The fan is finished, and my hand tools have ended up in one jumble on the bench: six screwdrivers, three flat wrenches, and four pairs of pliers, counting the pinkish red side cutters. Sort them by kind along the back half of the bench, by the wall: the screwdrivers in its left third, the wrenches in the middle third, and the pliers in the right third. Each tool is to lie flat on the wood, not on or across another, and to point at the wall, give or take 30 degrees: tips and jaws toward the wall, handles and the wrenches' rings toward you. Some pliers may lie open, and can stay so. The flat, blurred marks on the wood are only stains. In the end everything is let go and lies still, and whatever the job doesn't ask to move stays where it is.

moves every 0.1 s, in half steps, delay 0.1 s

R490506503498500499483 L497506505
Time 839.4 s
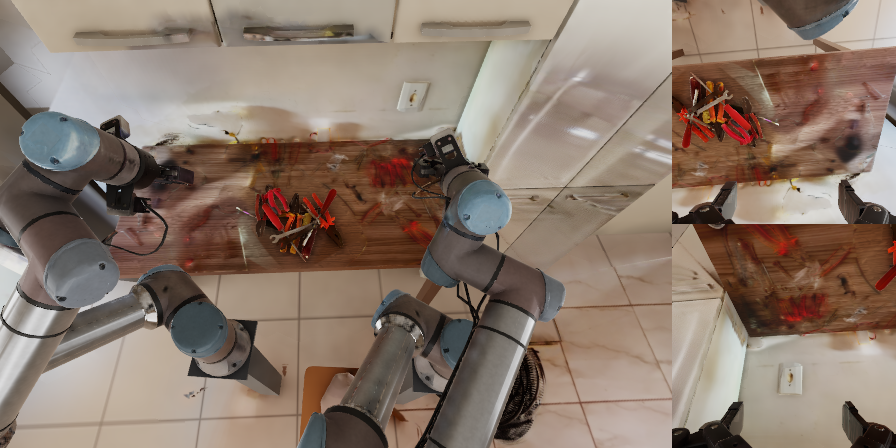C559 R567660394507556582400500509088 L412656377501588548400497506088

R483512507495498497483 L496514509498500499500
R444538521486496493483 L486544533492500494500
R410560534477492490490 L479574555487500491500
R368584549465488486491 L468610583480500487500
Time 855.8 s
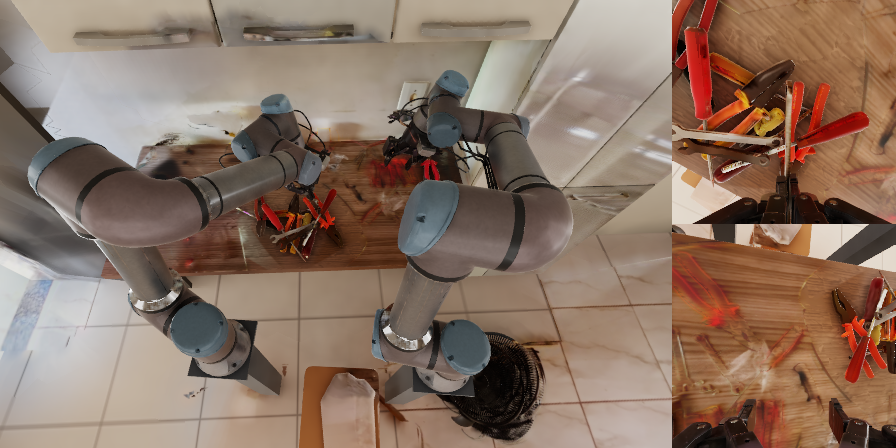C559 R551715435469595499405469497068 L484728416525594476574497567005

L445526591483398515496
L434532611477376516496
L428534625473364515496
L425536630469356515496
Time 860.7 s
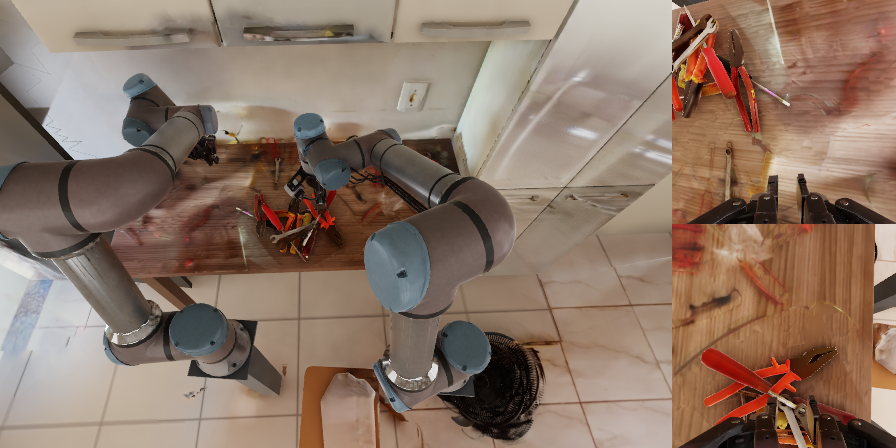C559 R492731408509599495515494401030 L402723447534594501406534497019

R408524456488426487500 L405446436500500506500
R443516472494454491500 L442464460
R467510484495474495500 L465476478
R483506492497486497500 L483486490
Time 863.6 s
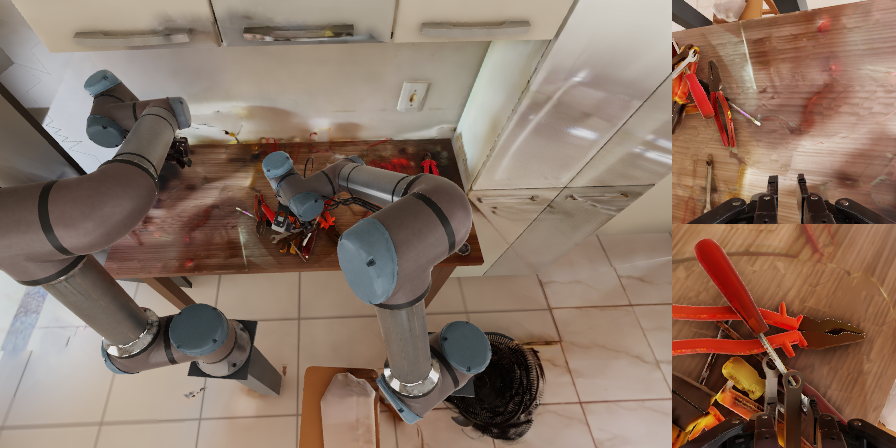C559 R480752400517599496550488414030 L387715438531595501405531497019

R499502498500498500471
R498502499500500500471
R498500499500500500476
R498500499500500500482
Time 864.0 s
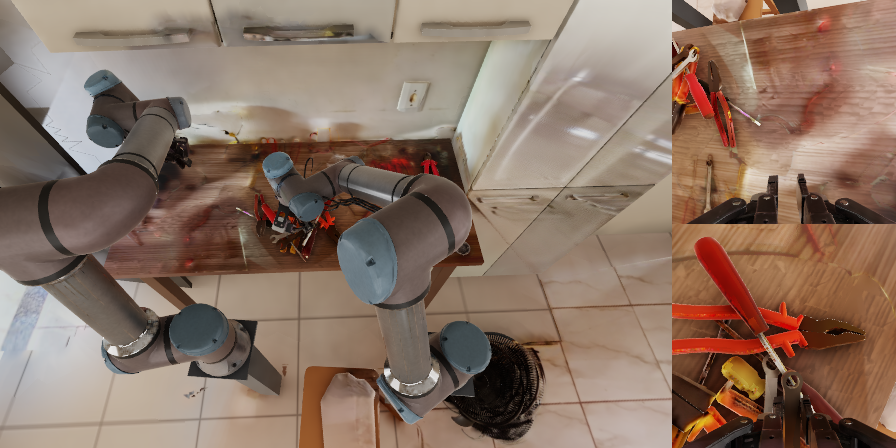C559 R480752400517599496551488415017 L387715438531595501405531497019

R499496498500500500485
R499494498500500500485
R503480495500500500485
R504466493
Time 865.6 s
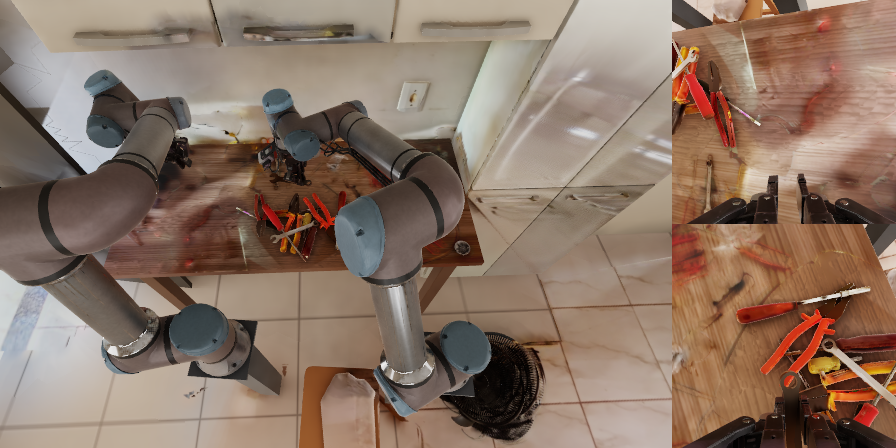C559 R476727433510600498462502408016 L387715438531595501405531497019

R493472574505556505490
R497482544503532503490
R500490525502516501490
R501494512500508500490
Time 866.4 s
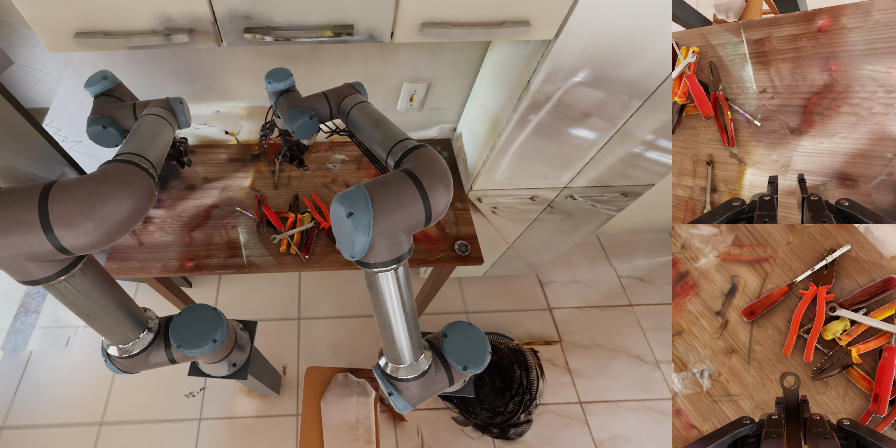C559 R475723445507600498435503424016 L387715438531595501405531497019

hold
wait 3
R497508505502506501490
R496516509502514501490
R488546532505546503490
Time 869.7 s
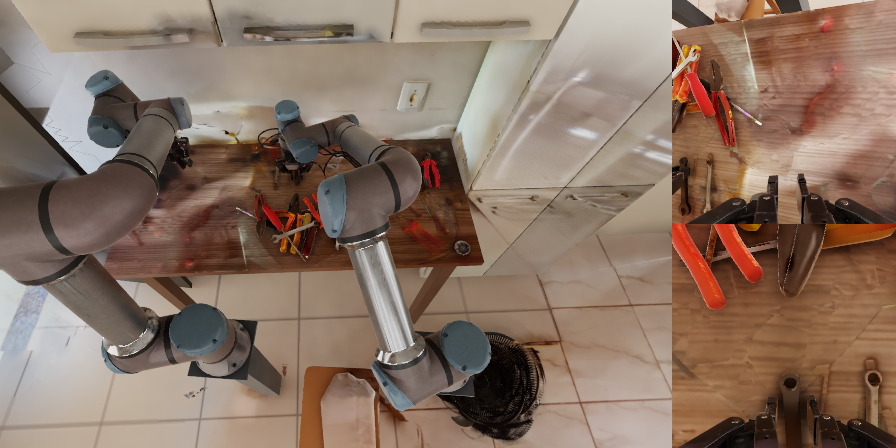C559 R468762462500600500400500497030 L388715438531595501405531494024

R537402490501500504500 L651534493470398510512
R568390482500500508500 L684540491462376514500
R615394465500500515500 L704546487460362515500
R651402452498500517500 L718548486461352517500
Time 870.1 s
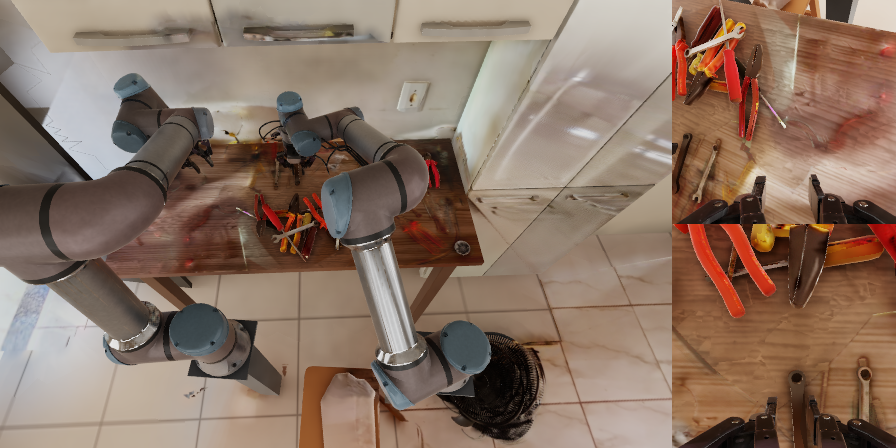C559 R472752461499600500400499497030 L404719437527596500413525458041

R677406443499500521500 L730552487461342517500
R692408437499500521500 L742554485461334518500
R700410435500500523500 L754556484462324520500
R701410432502500522500 L767560483464316522500
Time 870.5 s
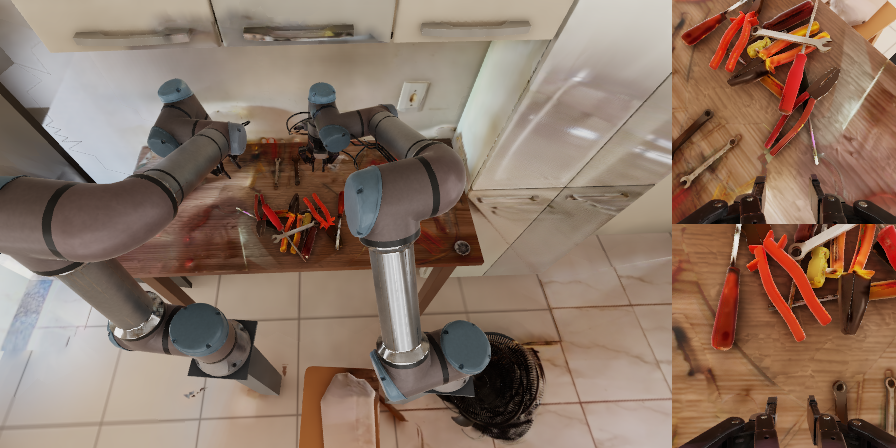C559 R492741455491600499400491497030 L424723436522598499443512419041

R703410432502500522500 L781562481464306522500
R703410432502500522500 L793566480467296523500
R703410432500500523500 L805570479469288525500
R703410432500500523500 L817572478470278527500
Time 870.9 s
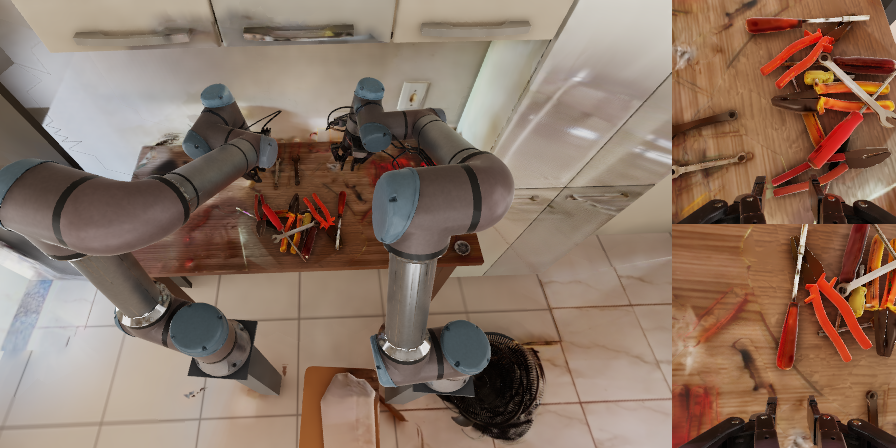C559 R520729446481598499402481497030 L448728436516599498495499400041

R694414434500500523500 L829576477474270528500
R682418437501500520500 L841576476477262529500
R642436450500500516500 L843576475479260530500
R606452462501500512500 L845578475483260531500
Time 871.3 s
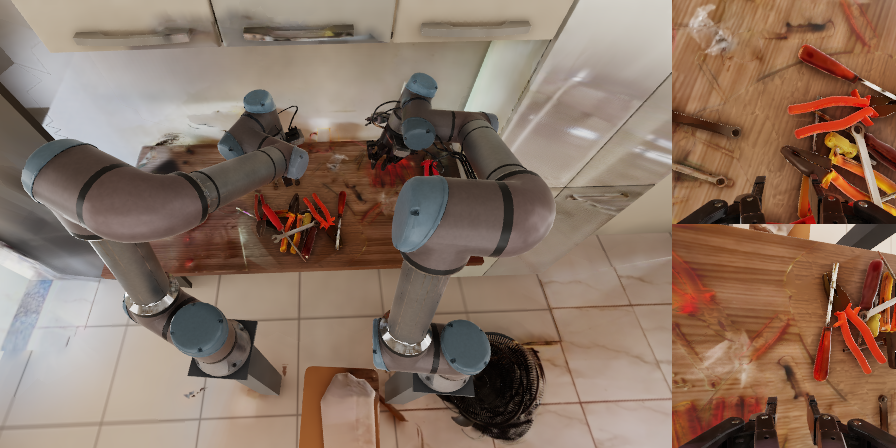C559 R540720439473596499404473497030 L467733435511599497540493409041

R566470476500500508500 L812570475487282528500
R538482486 L779564474491306527500
R519490493 L735554475494338522500
R509494496 L690546476495370520500
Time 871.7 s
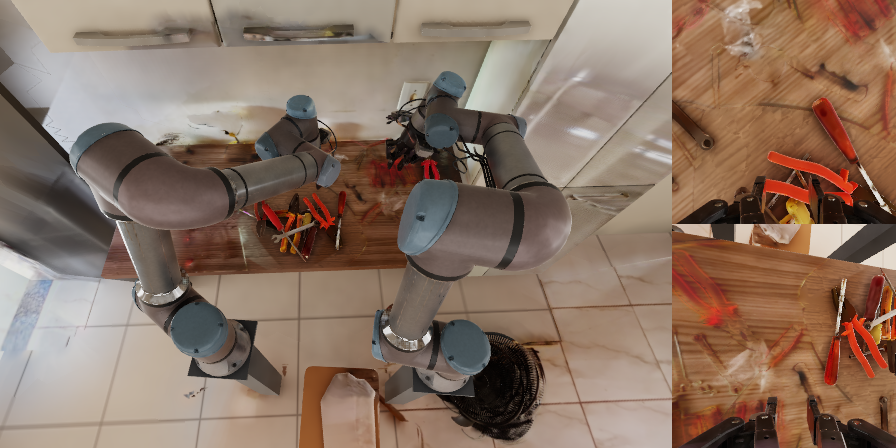C559 R550716436469595499405469497030 L489737435505600496582494443041

R503494497 L643536479498402515500
R502496499 L599526484499432511500
L555516490500462506500
L528508495501480502500
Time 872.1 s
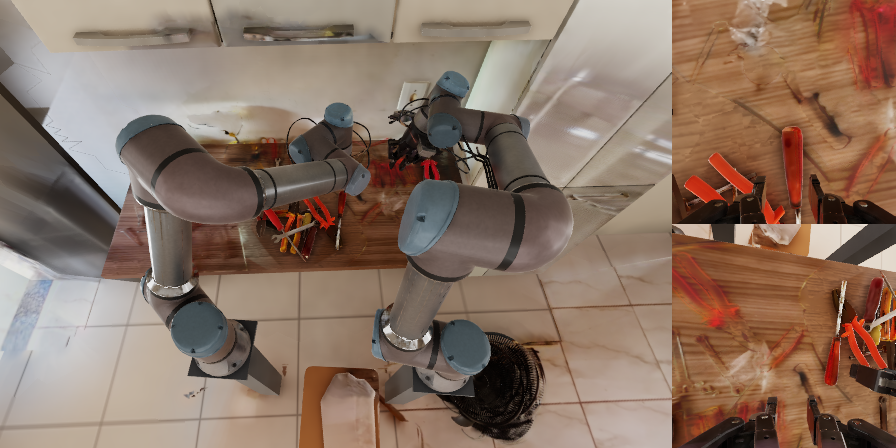C559 R551715435469595499405469497030 L508742432500600496599499486041

L512504497501492502500
L506504498
hold
hold
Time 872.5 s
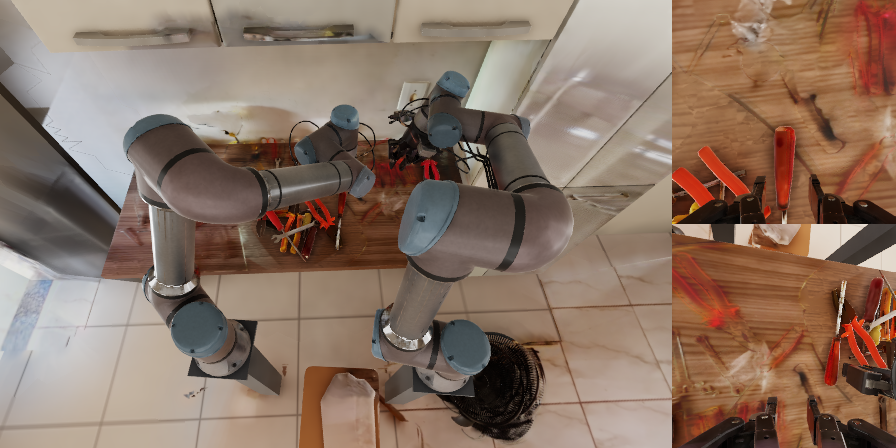C559 R551715435469595499405469497030 L510742432499600496600500490041

hold
hold
hold
hold
hold
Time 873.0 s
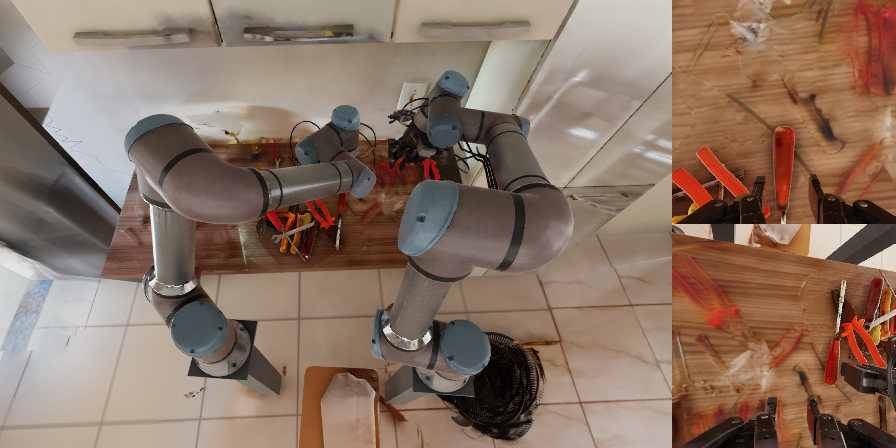C559 R551715435469595499405469497030 L510743432499600496599500490041

L498506501
L498516499
L498544499
L497572497
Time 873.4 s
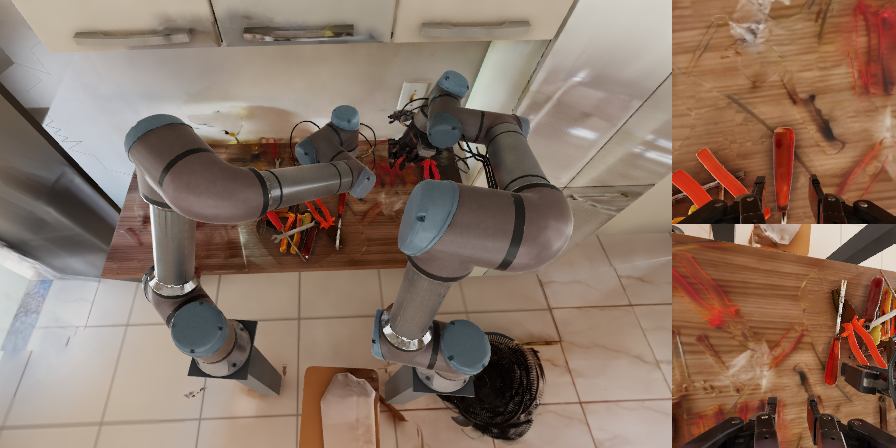C559 R551715435469595499405469497030 L510743432499600496599500489041

L498580494
L498582494
L498570494
L498560494
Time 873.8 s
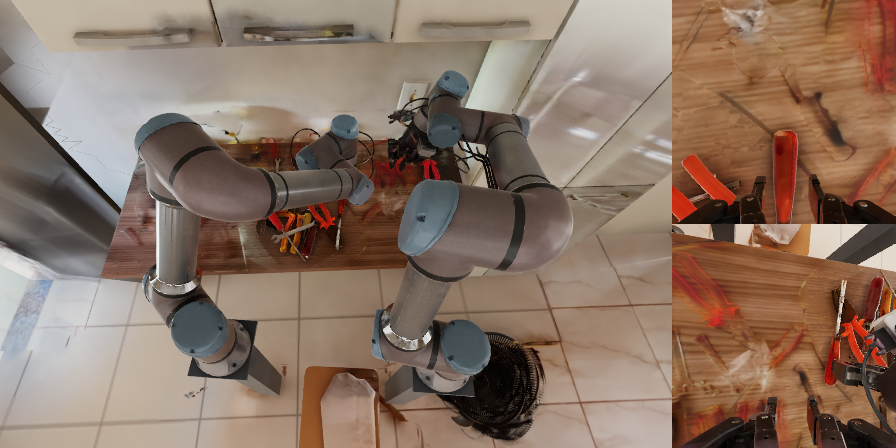C559 R551715435469595499405469497030 L510753432499600496599500489041

L500550494
L500544494
L501536496
L501528496
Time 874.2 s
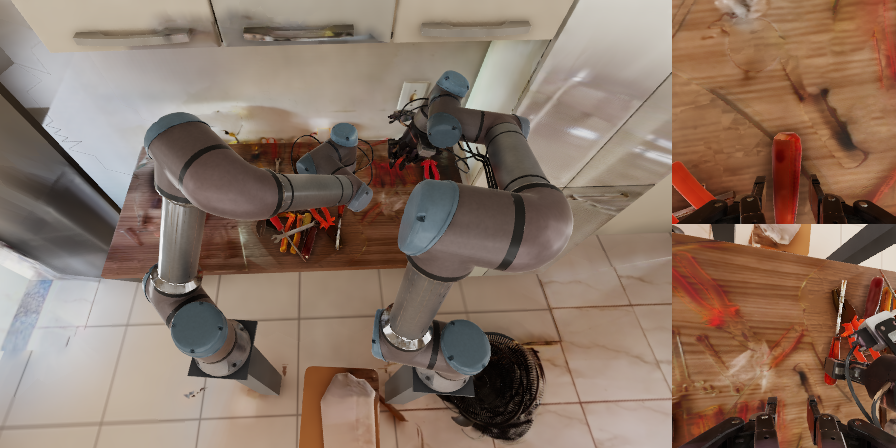C559 R551715435469595499405469497030 L509758431499600496599500489041

L501518498
L499512498
L499506498500498500491
L500504500500498500491
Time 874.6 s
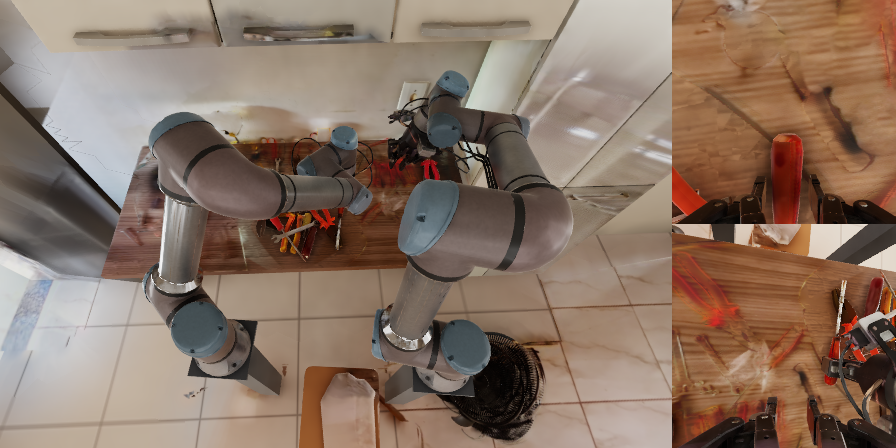C559 R551715435469595499405469497030 L510760431499600496599500489041

L500502500500498500460
L500500500500498500460
L501500502500500500465
L501498502500500500468
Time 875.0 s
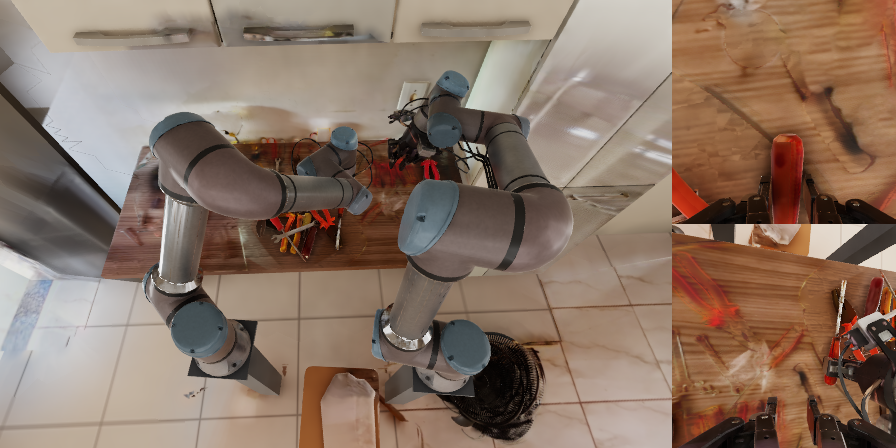C559 R551715435469595499405469497030 L510761431500600496599500490026

L501496502500500500475
L501494502500500500475
L501476502500500500475
L501458502
L498420501
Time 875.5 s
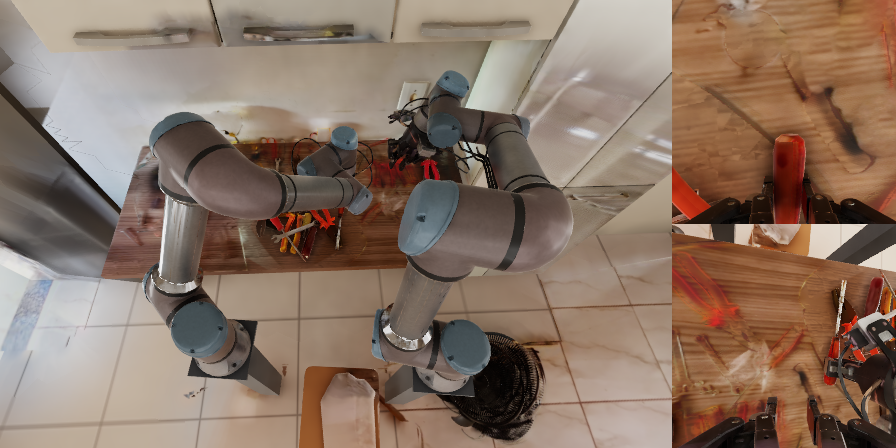C559 R551715435469595499405469497030 L510760431499600496599500490026

L499388502500502500490
L468382504499524498490
L440384508501544498490
L393404512501578496490
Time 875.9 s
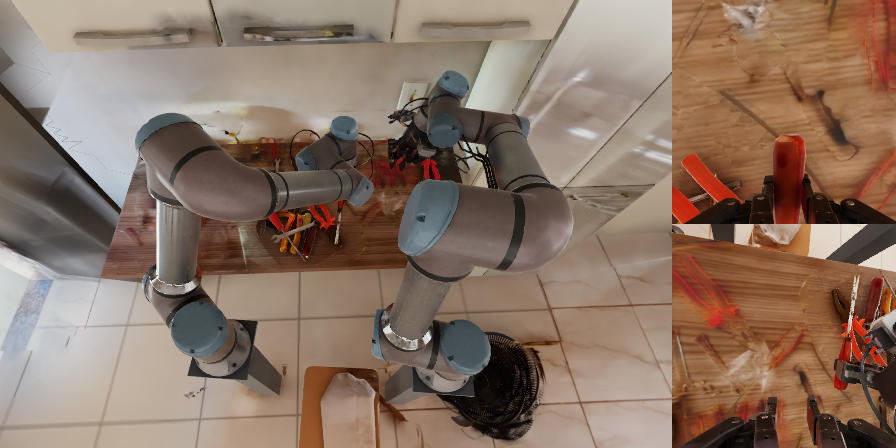C559 R551715435469595499405469497030 L508750432499600496599500487026

L355424516501606496490
L325442518501626496490
L308454518501638496490
L300460518503644495490
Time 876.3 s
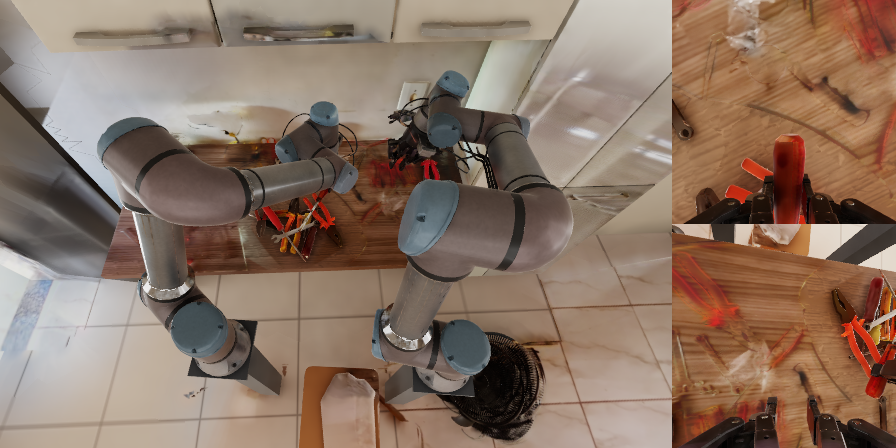C559 R551715435469595499405469497030 L491739434500600497583498445026

L296462517503648495490
L290464518503652495490
L286464520501654496490
L286464520501654496490
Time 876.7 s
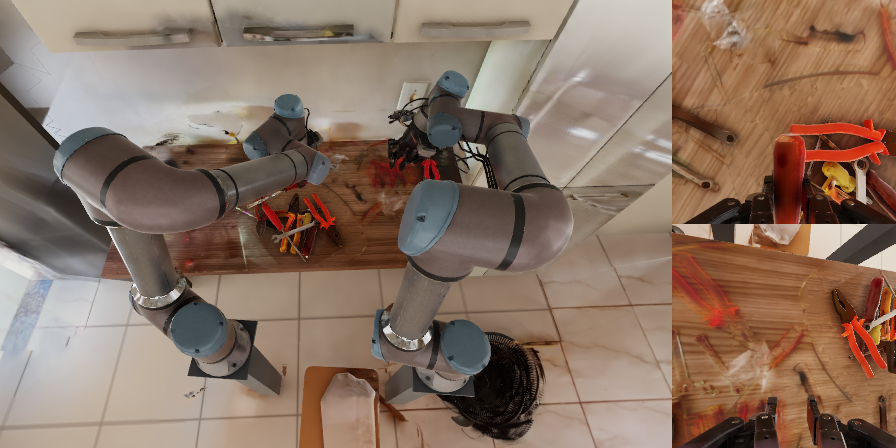C559 R551715435469595499405469497030 L468735436500600498541498409026

L284464520501656498490
L316468516501632498490
L348472511501610498490
L392480506501578498490
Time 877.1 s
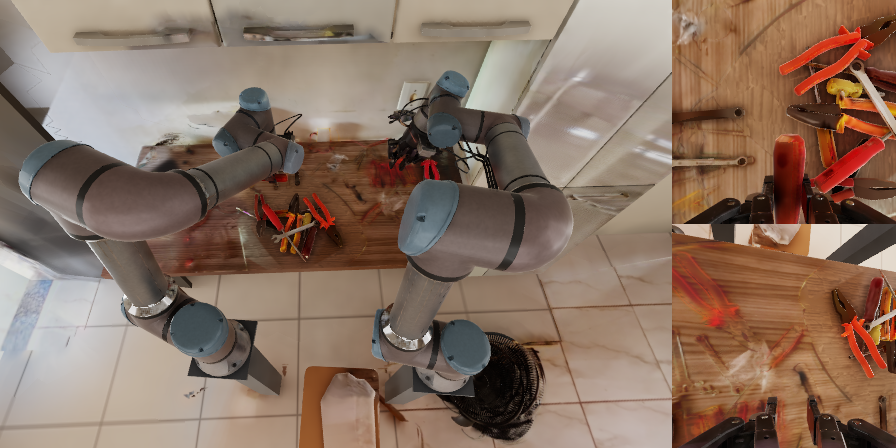C559 R551715435469595499405469497030 L449732438500600498494498400026

L433486503502548499490
L463492501500526500490
L482494501500512500490
L492496500500506500490
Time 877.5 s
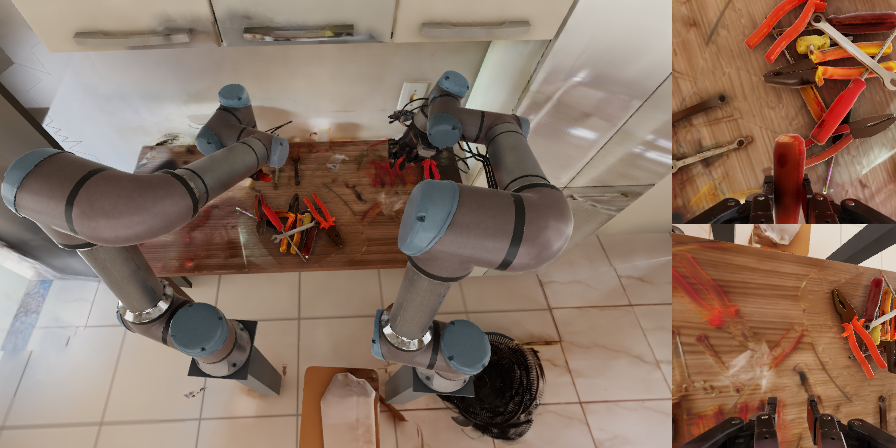C559 R551715435469595499405469497030 L439731439500600498469498405026

L496496501
L498496501
hold
hold
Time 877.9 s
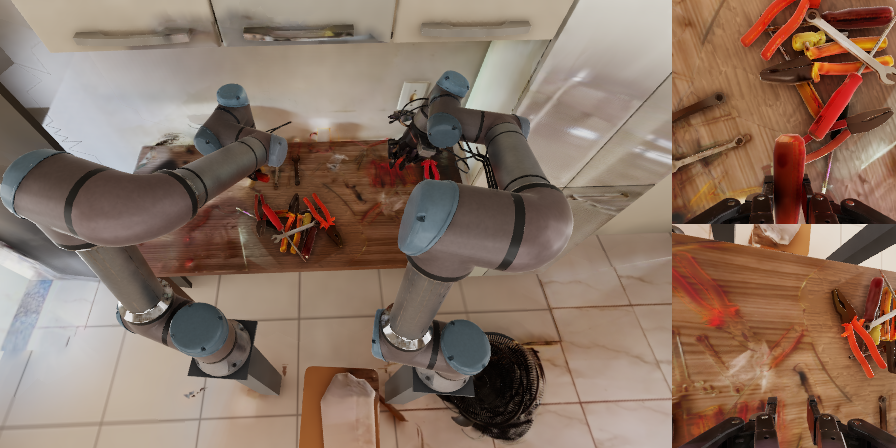C559 R551715435469595499405469497030 L438731439500600498467498406026

hold
hold
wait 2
L490502501500504500490
L480504501500506500490
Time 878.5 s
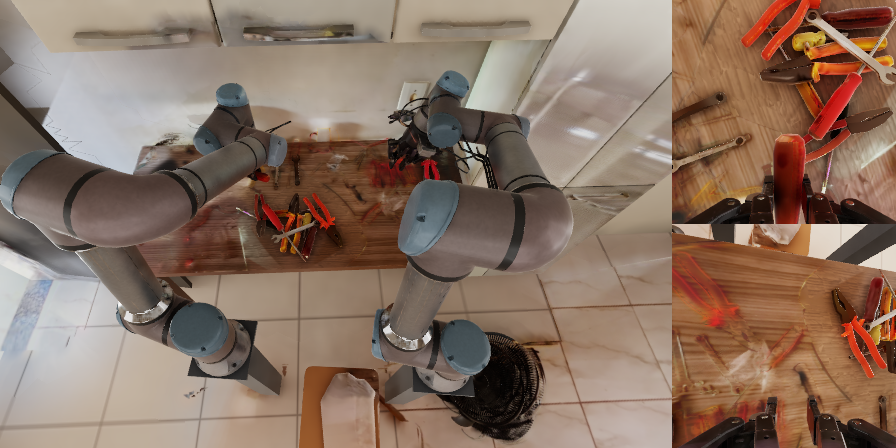C559 R551715435469595499405469497030 L438730439500600498467498406026

L434510507500522500490
L389516511500536500490
L341524517500552500490
L306530518500562500490
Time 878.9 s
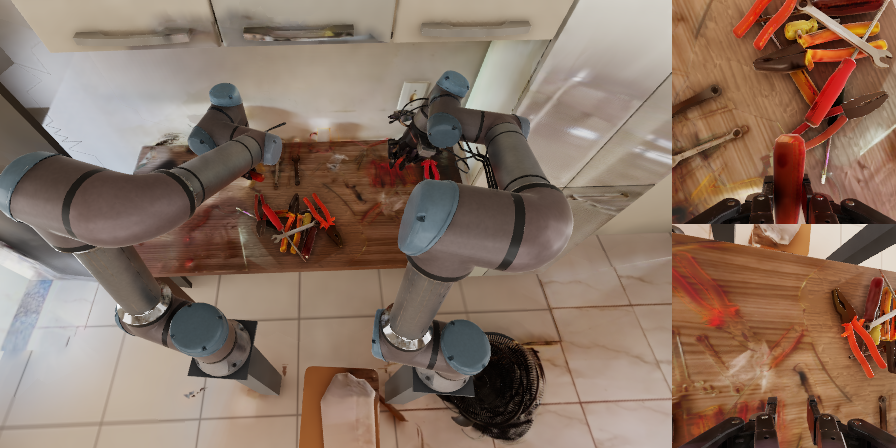C559 R551715435469595499405469497030 L429731440500600499458499409026

R493502496502494499500 L282532522500570500490
R486504493504490499500 L270532524502574499490
R451514478510464497500 L264534523502576499490
R418524464517442495500 L262534524501576498490
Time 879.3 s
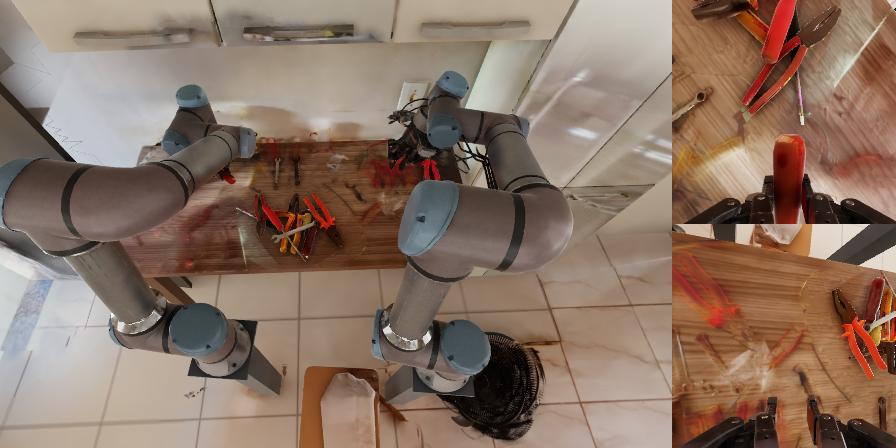C559 R550716435469595499405469494030 L403735443500600499434499425026

R378534445523412494500 L260534522499578498490
R348542433529392492500 L260534522500578500490
R327548424531376492500 L260536522500578500490
R317550418533368493500 L260536522500578500490
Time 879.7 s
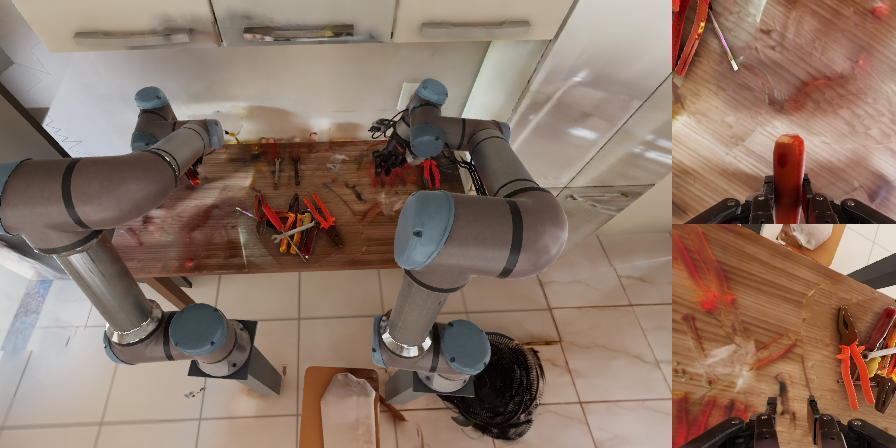C559 R535720429472596498413474457030 L375738446500600499413500450026

R310552416531364494500 L262538522500576500490
R310552414531362494500 L264538521500576500490
R308554414530360494500 L293554516500566500490
R307556412528360495500 L324568514500556500490
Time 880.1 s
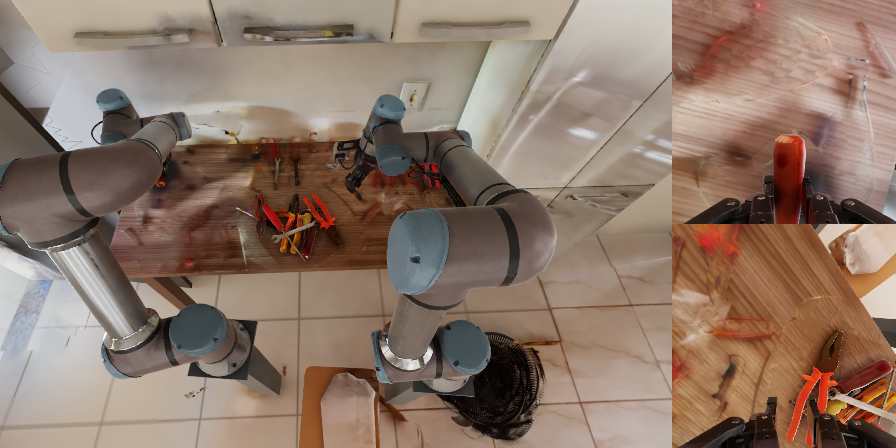C559 R512726419477597496451485414030 L347742449500600500402500480026

R307556412526358495500 L376588508500540500490
R307556412524358496500 L421602505500526500490
R319554418520366497500 L455594502500514500490
R329548425518374497500 L477582500500508500490
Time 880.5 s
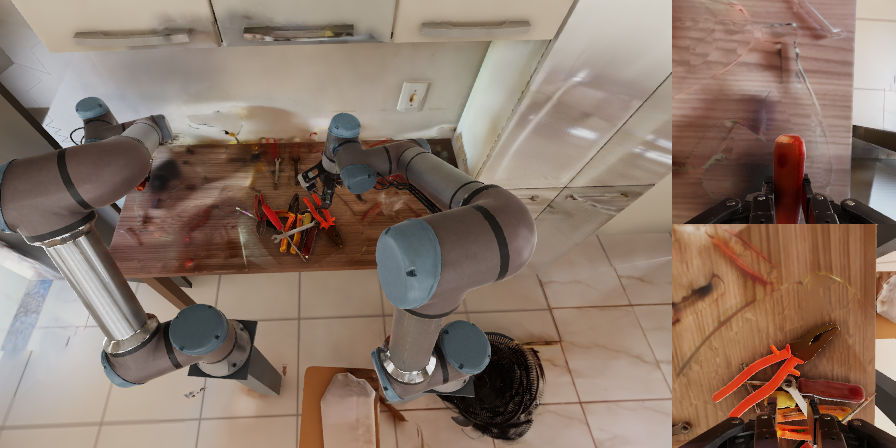C559 R489733409482598494507496400030 L333752450500600500400500495026

R367538442514402496500 L489560499
R402528458510428497500 L495542497
R439516473506456498500 L498528499499500498514
R465510484504476499500 L498518499499500498514
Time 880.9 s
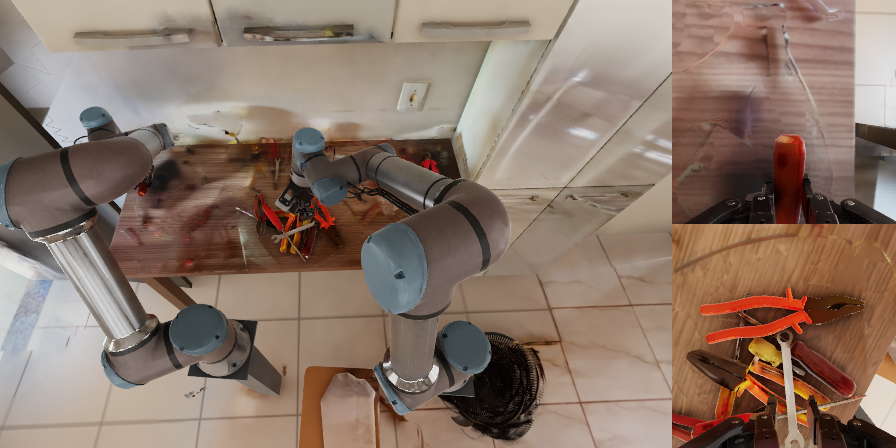C559 R475737402485599493542500409030 L331758450500600500400500497026

R481504492502488499500 L499512498499500498514
R489502497500494500500 L499508498500500500514
R494500500 L500506500500500500513
L500506500
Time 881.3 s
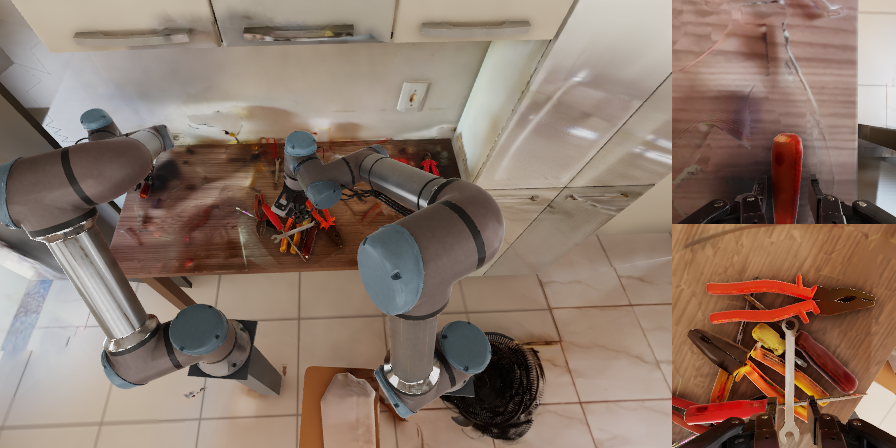C559 R472737401486599493549501413030 L331759450500600500400500497040

L499506498
L499504498
hold
hold
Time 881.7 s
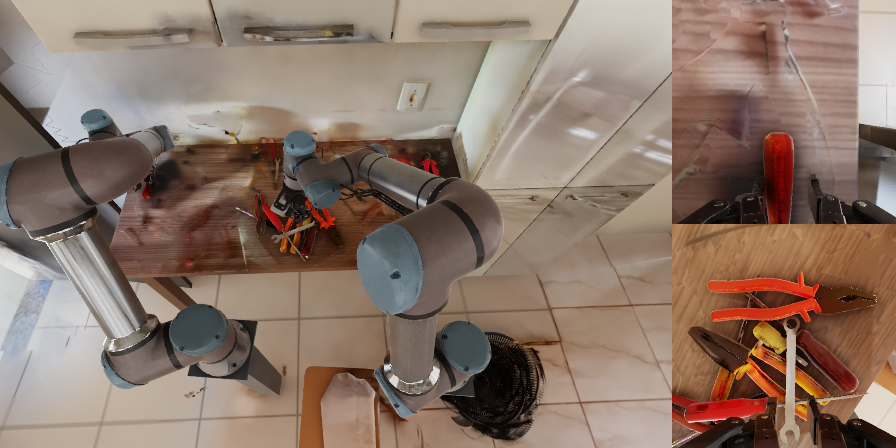C559 R472737401486599493550501413030 L331760450500600500400500497040

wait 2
R500508500 L500492500
R498514499 L500486500
R493542496 L504456499
R488566493 L508426500
R485584490 L538398494500500494500
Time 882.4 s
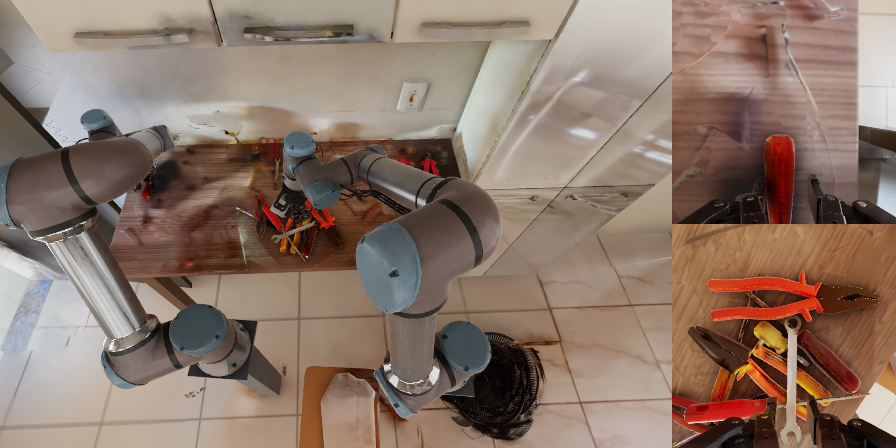C559 R471740401486599493550501413030 L331758450500600499400500497040

R482594488 L569384488501500489500
R484584488 L614380478501500481500
R487572489 L649380471502500477500
R492552492 L674380462501500473500
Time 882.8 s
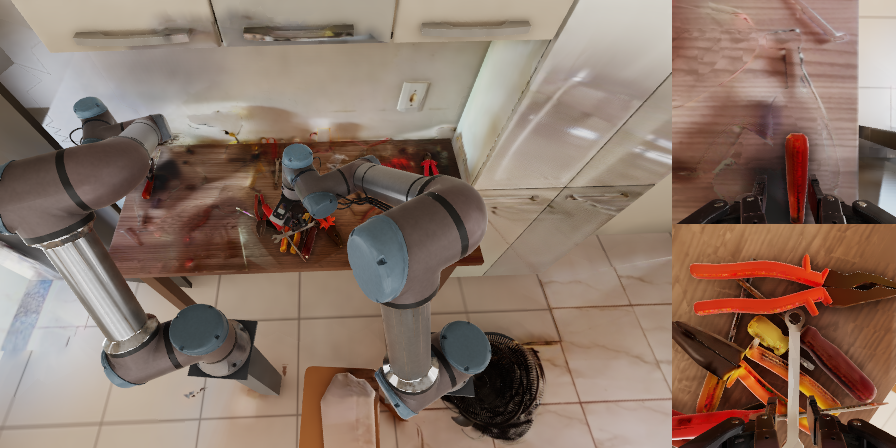C559 R469749400486599493549501413030 L338747448504600500400504497040

R494536493 L688378460502500470500
R499522496 L695376456502500468500
R501514498 L697376456502500468500
R501508498500500500487 L690380458501500471500
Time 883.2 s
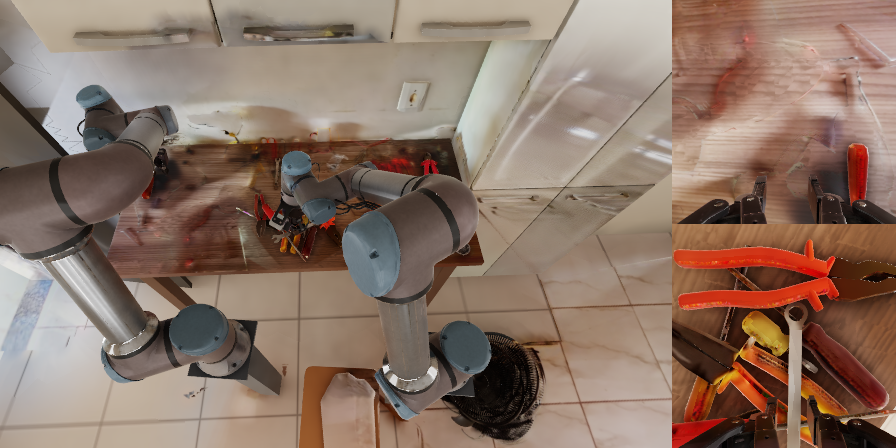C559 R468754399486599493549501413030 L360732444516599500401516497040

R502504499500500500487 L680386461501500471500
R504502499500500500471 L641410469500500477500
R504502499500500500471 L605432476502500483500
R504500499500500500477 L566456485501500489500
